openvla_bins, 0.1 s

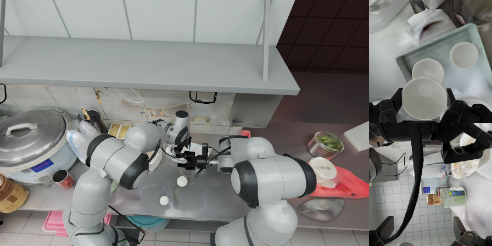R -44 207 1022, -99 -4 15, 8 71 70, 88. L -10 186 1215, 1 66 75, 67 -56 49, 67. Camera 1144, 2 -65 -76

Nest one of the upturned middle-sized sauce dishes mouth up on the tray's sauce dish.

128 128 128 128 128 128 254 128 128 128 128 128 128 79
